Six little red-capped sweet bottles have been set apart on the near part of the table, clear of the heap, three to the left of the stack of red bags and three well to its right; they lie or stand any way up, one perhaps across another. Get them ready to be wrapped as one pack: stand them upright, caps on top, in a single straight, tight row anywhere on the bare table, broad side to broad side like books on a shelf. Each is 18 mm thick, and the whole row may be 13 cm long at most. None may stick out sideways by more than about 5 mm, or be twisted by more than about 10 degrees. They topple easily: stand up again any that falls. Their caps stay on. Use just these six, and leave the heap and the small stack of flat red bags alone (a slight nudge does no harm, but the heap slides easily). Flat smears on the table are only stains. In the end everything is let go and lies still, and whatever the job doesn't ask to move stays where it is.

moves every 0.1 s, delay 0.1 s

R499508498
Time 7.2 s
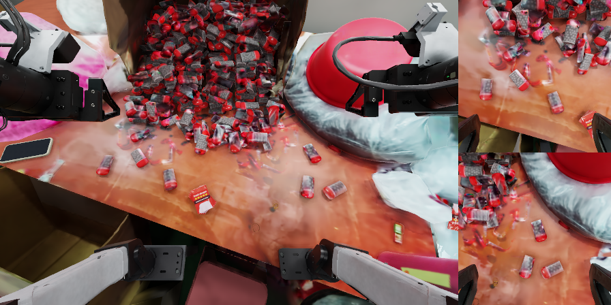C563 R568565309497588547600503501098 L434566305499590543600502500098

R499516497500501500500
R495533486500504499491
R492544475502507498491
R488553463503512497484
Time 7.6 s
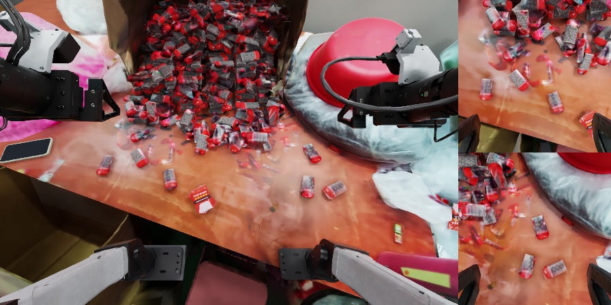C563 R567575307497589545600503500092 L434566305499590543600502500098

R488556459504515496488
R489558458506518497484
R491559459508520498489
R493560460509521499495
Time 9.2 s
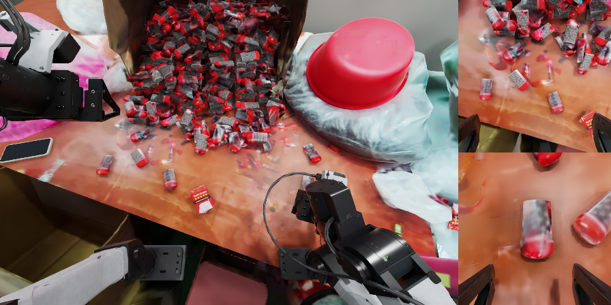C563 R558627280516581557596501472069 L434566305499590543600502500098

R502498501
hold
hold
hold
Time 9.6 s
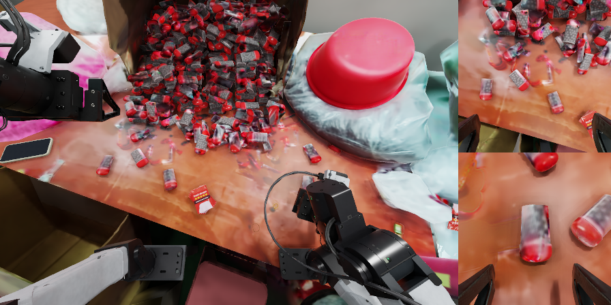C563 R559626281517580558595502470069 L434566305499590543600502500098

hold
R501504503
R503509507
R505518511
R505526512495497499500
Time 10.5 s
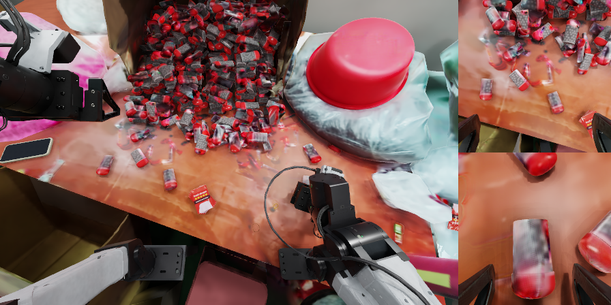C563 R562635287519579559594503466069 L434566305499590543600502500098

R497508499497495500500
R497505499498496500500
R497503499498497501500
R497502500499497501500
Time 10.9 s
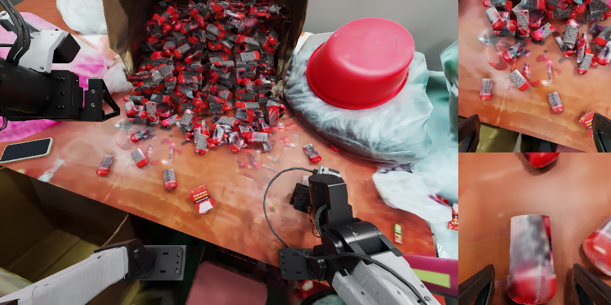C563 R562637287518580558595501468069 L434566305499590543600502500098

R497501500499497501500
R497501500499497501500
R498501500
hold
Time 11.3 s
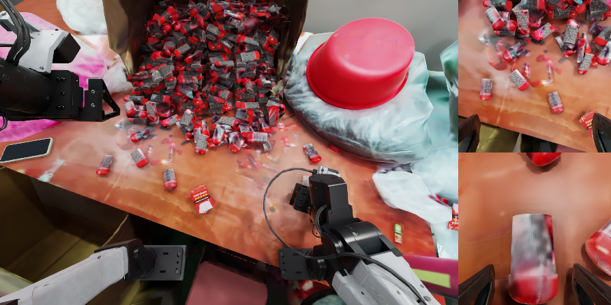C563 R561637287517580558595502469069 L434566305499590543600502500098

hold
hold
hold
hold
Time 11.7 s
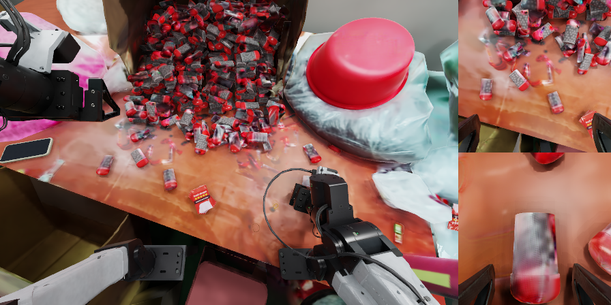C563 R561637287516580557596502471069 L434566305499590543600502500098

hold
R500500500500501500460
R500500500500501500460
R500500500500501500479
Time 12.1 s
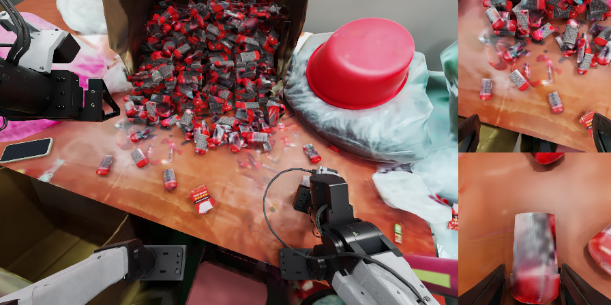C563 R561637287516580557596502471043 L434566305499590543600502500098

R500500500500501499489
R500500500500501499490
R501500500500501500490
R499490500499502501490 L500504500
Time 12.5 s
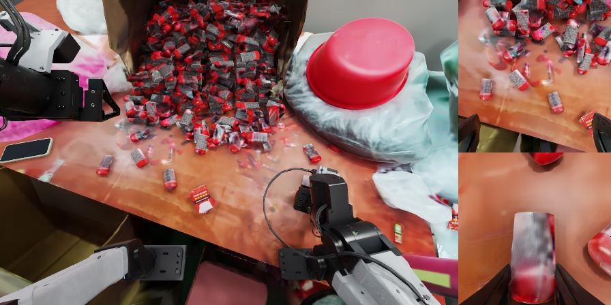C563 R561637287516580557595502470038 L434566305499590543600502500098

R496481501497503503490 L500509500
R483470508491510514490 L499522500500496501500
R469462519488517524490 L499529498502493502500
R457464526486524533490 L497540495503485504488
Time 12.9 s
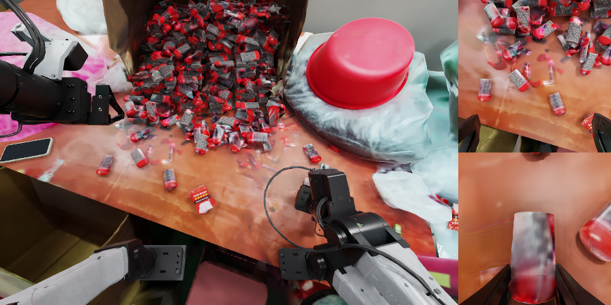C563 R560634286516587546593502464038 L433572306497591542600502501098

R451473526484528537490 L497547494504480505488
R449480522482530540490 L495552492505475505484
R448481522481531541490 L492554492507471505490
R447481521480532542490 L490553492509469505487
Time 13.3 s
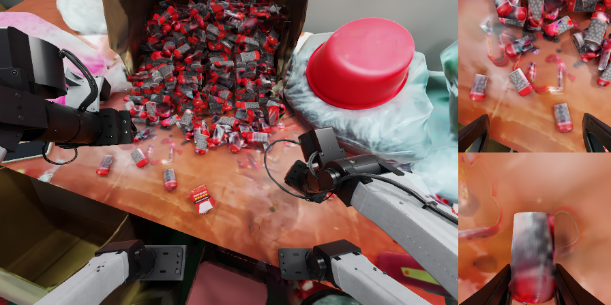C563 R548628292497598522577516438038 L434589306486588546598507517079

R447481522479532543490 L488553492511467504491
R446479521478532543490 L487553493513468503500
R445477521477531543490 L486553493514470503500
R443476522477531543490 L486549494513474503500
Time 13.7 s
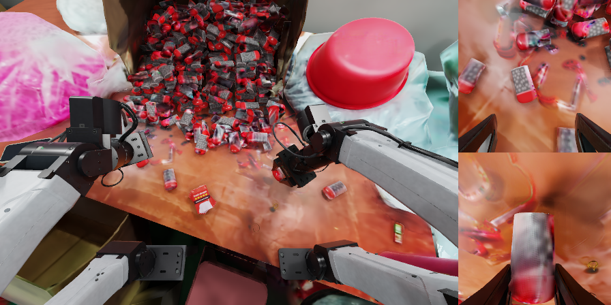C563 R535627297466594505544521413038 L432609306469581550590507544069

R441475523476531543490 L486545496511478502500
R441479523477528540490 L486536498507484502500
R441483520477525537490 L488531499504489501500
R452489510481517527490 L491519500502493501500
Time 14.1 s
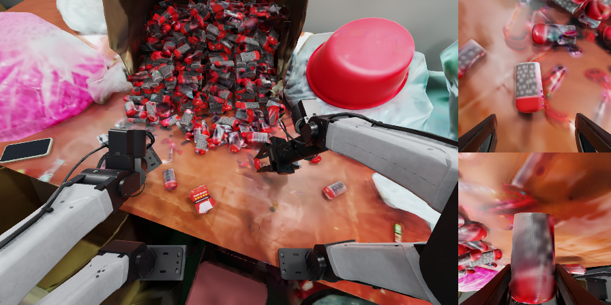C563 R519625306435576505508513401038 L429624306458574552580502560069

R464496496483510519490 L493513499500495501500
R479500490486505511490 L495506499500497501500
R488499491490502507490 L495503499501497501500
R493497493494501505490 L496501498501497501500
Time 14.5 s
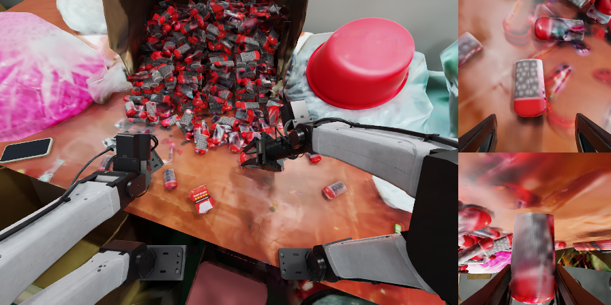C563 R510625308424565505495502400038 L429628307457574552578502562069

R494497494496499505490 L496501498
R494497495497499504490 L496501498
R494496495498498504490 L496501498
R495497496499498503490 L497501498
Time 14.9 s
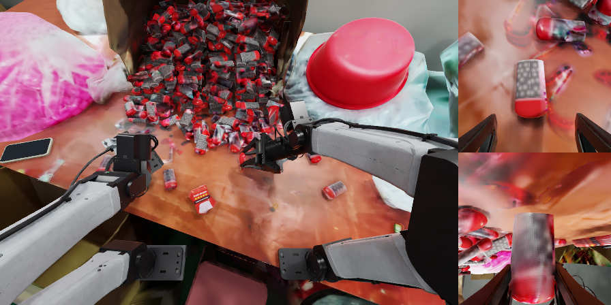C563 R509624307423564504493499400038 L428628307456574551578502563069

R497498497 L498500499
R498500498
hold
hold
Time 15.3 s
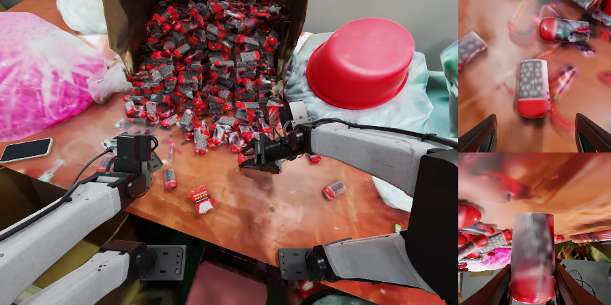C563 R508624306421562503495498400038 L428628306455573551577503564069

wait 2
R500502499 L497504503
R500504498 L494507506
R500507497502501500490 L491516509499499500500
R499509496 L491522510
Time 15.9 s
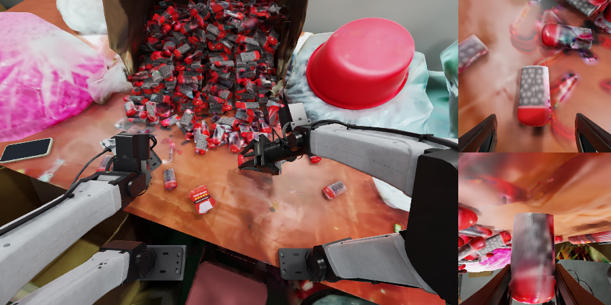C563 R508625306421562503495498400038 L426629309453572552575501566069

R499509495 L493524508496502500500
R500507497501501500490 L496523505495503499500
R501504500 L499516504496504499500
R501503501 L501512503497504499500
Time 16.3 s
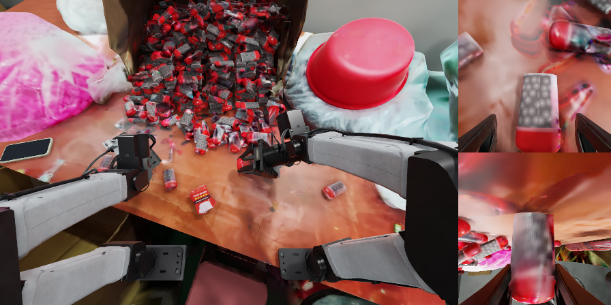C563 R507628304421561504495500400038 L422636311452572550573501569069

R501502501 L503507502498504500500
R501502501 L504505501498504500500
R501501501 L504503500498504500500
R501502501 L504502500498504500500
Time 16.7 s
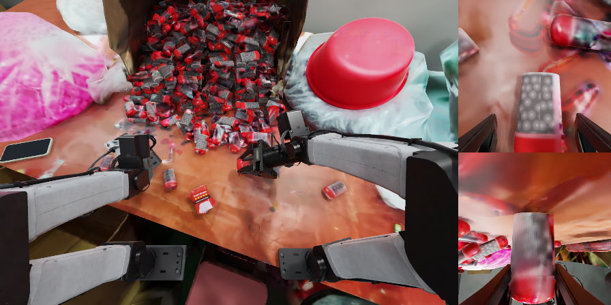C563 R507628304420560504495501400038 L422638312452573549573502568069

R501502501 L504502500498504500500
R501502501 L504502500499504499500
R501501501 L503501500499503499500
R501501501 L502500501
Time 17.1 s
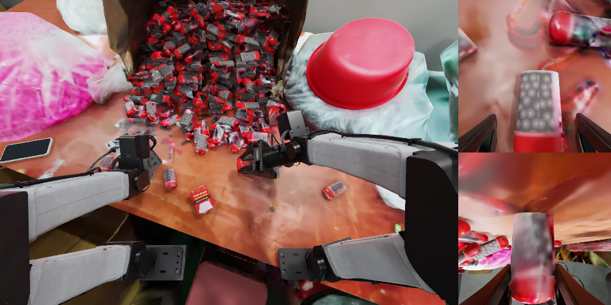C563 R507628304420560504495500400038 L422638312453573549574502567069

R501501501 L501499501
R501501501
R501501500
R501501501 L499498501
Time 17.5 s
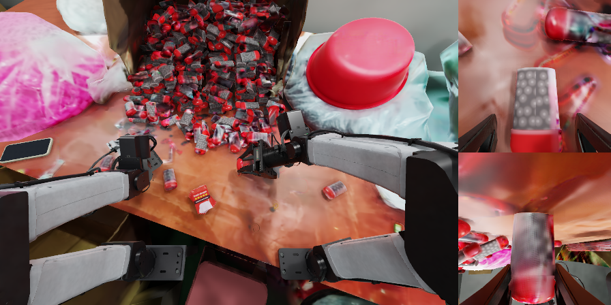C563 R507628304420560504495500400038 L423639312454574550575502566069

L499498501
L499498501
L500498501
L500498501
L500498502
L500498502
R501501500500501500537 L500498502501500500460
R501501500500501500537 L500498502501500500460
R500499499500500501522 L500498502501500500480
R498497499 L500498501501500500490
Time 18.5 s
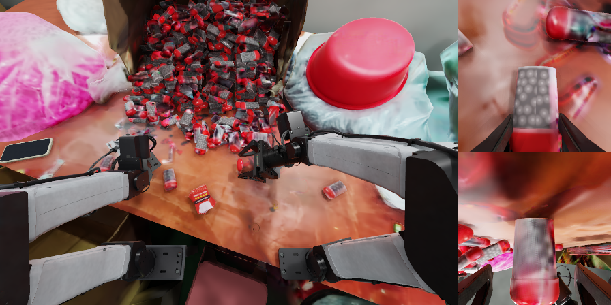C563 R508629304422562505493500400073 L423639312454574550575502566038

R498497500 L500498501501500500490
R498497499 L500499501500500500491
R498497499
R504491498 L501493501
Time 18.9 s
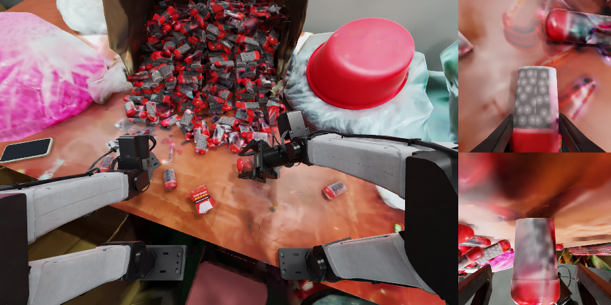C563 R508629304422562505493500400073 L423638312454574550575502566038

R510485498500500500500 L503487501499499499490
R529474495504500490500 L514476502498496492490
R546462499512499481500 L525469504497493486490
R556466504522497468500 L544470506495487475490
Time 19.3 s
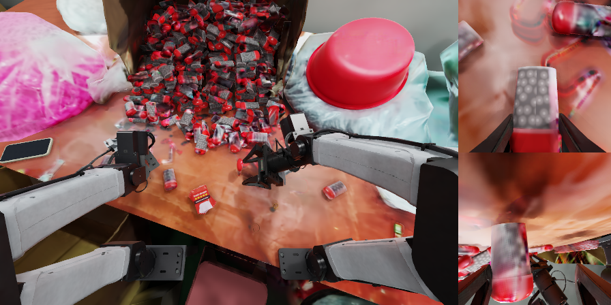C563 R513627297425566498493489401073 L424635308456579541574506567038

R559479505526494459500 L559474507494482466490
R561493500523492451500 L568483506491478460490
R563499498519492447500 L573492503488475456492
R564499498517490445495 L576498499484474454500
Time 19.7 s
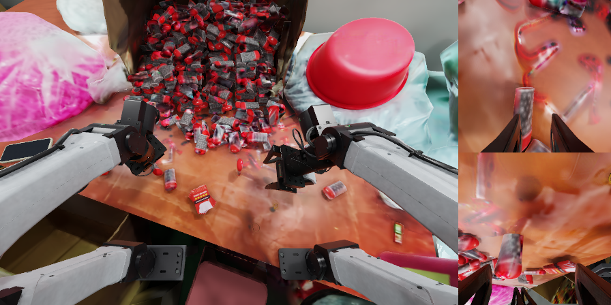C563 R529621293453588507498507400073 L439625309476594525564496577027

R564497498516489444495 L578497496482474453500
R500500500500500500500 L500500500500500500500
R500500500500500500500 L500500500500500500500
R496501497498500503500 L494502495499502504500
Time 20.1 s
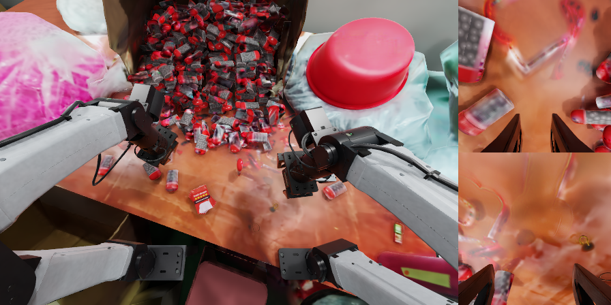C563 R538622291482598512510514402069 L453624310502599515548486587027

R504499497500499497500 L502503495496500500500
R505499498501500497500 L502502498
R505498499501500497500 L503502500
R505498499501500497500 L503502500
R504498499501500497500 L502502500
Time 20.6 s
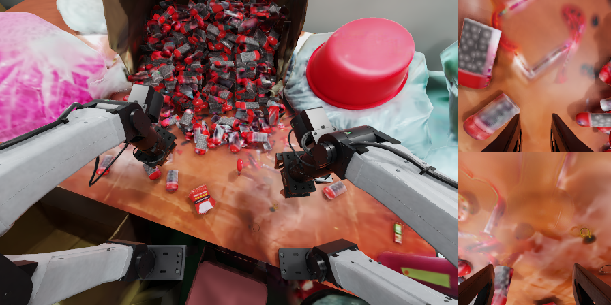C563 R537622291479597511509513401069 L452623309499599515549487586027

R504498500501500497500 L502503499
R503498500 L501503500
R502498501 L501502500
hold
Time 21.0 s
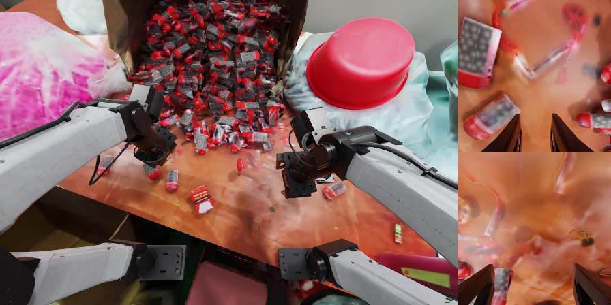C563 R539622291482598511509513401069 L452624309499599513549489586027

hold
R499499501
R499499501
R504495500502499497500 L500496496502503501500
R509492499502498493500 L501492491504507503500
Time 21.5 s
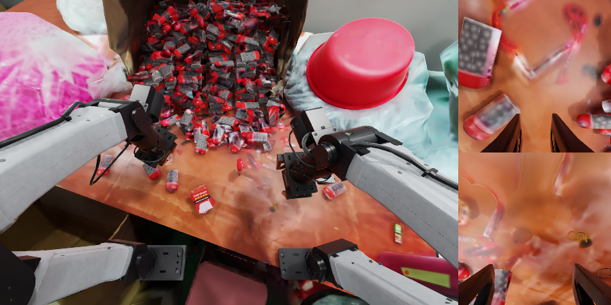C563 R539622290483598511509513401069 L452624309499599513549489587027

R524492497505495481500 L502490478509518509518
R536494498507493470500 L502492464514529515518
R547496498509490461500 L499496457517537521524
R554500496509489455500 L496498458519540524516
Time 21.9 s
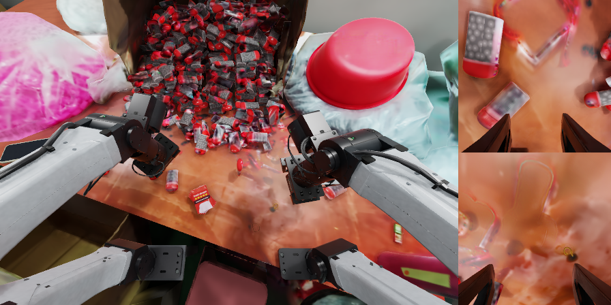C563 R545620288500599514517514402069 L455621301497597524564484575049

R561503492508489451500 L495501457519542527515
R566503490507489449500 L494501457519542528508
R564508495506491454500 L493509465518538527500
R561513499505492460500 L491516471517533525500
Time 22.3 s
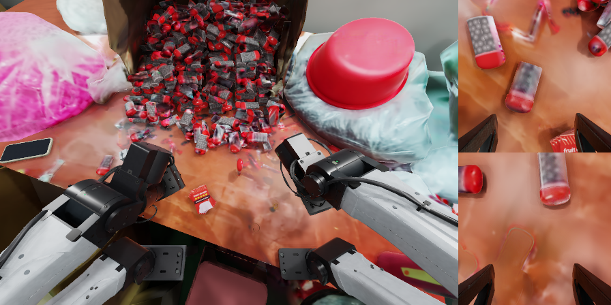C563 R561623284541588524534509406069 L457619287495587548592486536068

R545513502503494472500 L490522485511521520500
R533510499499496481500 L489524497506511515500
R519503499498498489500 L490517503503505511500
R512501497497499493500 L492511501502503508500
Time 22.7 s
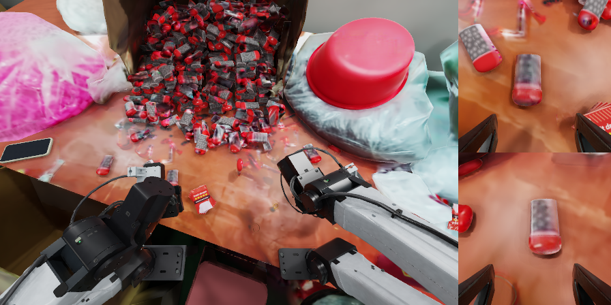C563 R572627285559574532542506409069 L456624282495580559599496514068

R509501497497500495500 L493508500501502506500
R508502497497500496500 L494507500501501505500
R507502497498501496500 L494507499501501505500
R507502497498501497500 L494507499501501505500
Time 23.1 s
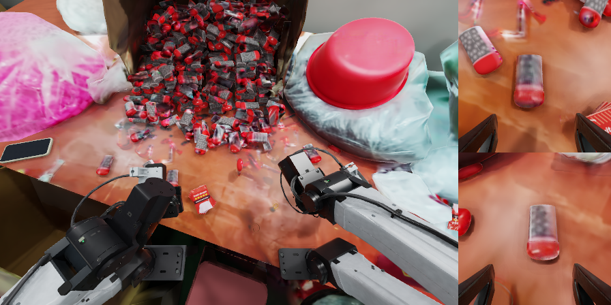C563 R573627286561573532543504410069 L456625282494580560599499512068

R505502498498501498500 L495505500501501504500
R503502498 L498502501
R501502499 L499500500
hold
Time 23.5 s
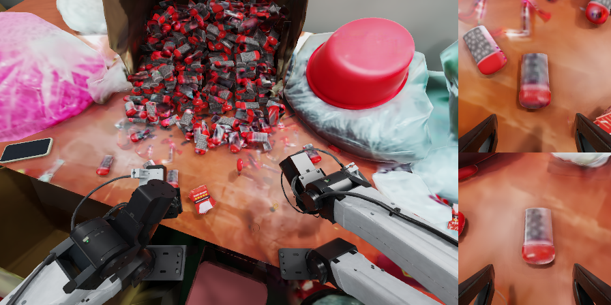C563 R575627285562572530542501409069 L454626282491579561599502512068

hold
hold
hold
R504503502 L500505504
R509507503 L500510508
